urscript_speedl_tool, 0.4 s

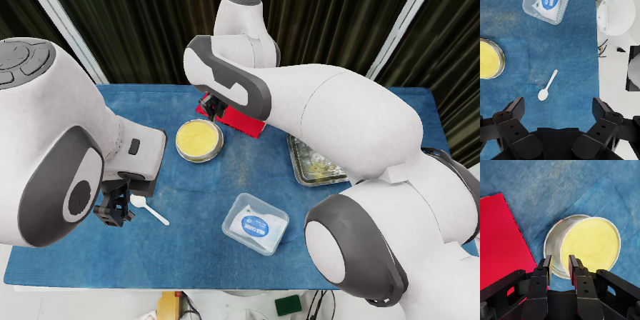R -65 734 451, -21 96 -18, -71 -28 -65, 22. L -186 530 168, 0 100 -2, -14 -2 -99, 85. Camera 842, 0 92 39, 100 0 0

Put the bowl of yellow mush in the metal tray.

speedl(in_tool([0.000, 0.001, 0.000, 0.00, 0.00, 0.00]), a=5) # right
rq_move(188) # right
speedl(in_tool([0.000, 0.000, 0.000, 0.00, 0.00, 0.00]), a=5) # left
rq_move(0) # left
